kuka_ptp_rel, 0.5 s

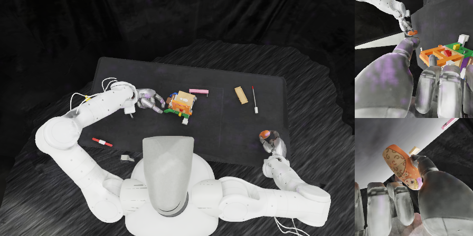R joints -44 -84 74 92 -29 -46 27, 324 -503 68, 65 39 -65, -49 87 3, 32, tips -45 -77 198, -46 -121 201, -24 -78 98, -3 -82 92, 18 -87 80. L joints 132 -34 -63 99 -7 24 2, 403 65 268, -54 -63 -56, 77 -10 -64, 36, tips -47 71 198, -46 115 198, -25 75 101, -5 78 96, 15 80 86. Camera 42 -27 1288, 30 1 -96, 2 -100 -1

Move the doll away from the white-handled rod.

R: PTP_REL {A1 -4.05, A2 1.07, A3 2.99, A4 -0.47, A5 0.09, A6 0.16, A7 1.53}
R: GRIP(0.0)
L: GRIP(38.5)
